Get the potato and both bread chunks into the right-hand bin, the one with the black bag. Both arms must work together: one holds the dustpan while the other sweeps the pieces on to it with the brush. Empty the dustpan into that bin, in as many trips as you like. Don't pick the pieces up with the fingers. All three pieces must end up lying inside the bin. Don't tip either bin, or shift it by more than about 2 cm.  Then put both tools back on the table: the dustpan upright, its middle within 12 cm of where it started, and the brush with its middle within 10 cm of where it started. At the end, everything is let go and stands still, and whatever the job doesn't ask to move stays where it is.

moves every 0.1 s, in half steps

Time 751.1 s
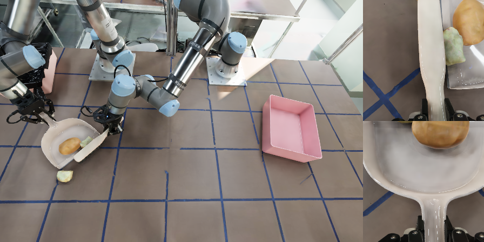C559 R358690349522596484439500421028 L423691340460589479422479559023

L418498564
L437498550
L451498539
L469500525
L481500517
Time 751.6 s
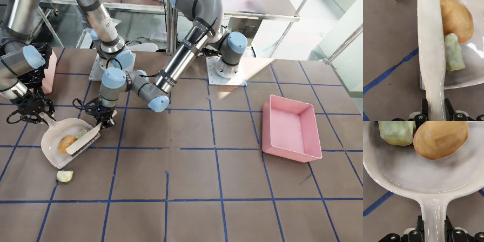C559 R358690349522596484439500421028 L414691347460589479422479559023

L494488506
L502478500
R498498502496500496490 L512446490
R496496504494500494490 L521416483
R486494504486498484490 L525402463498496502490
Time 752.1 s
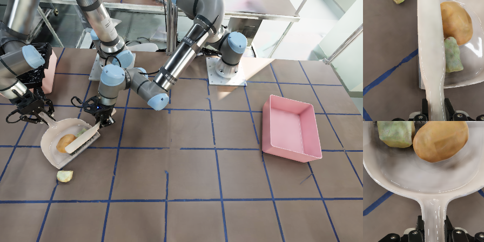C559 R357690349523596482439500421028 L415686346460589479422479559023

R476490503481498475490 L528400447498494502490
R458490483483492477490 L528420415498488502490
R445490460487488482490 L527440387498484500490
R426492430492482490490 L526462363498480500490
R413494407496476496490 L526478347500476500490
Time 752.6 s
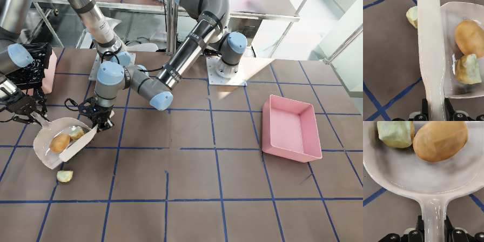C559 R351689345533591477443500418028 L419675333461589476419479555023

R413496403498476498490 L524492355500478500490
R419496404500476500490 L522496367500480500490
R436498424500480500490 L517498396500484500490
R452498441500486500490 L512500422500488500490
R469500461500490500490 L507500450500492500490
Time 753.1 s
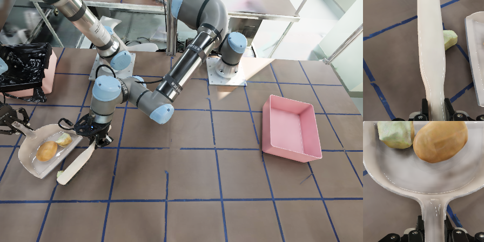C559 R340688333536591480452500412028 L422675315463589473414479547023

R483500477 L505500470
R490502488 L502500484
R496502494 L502500492
hold
hold
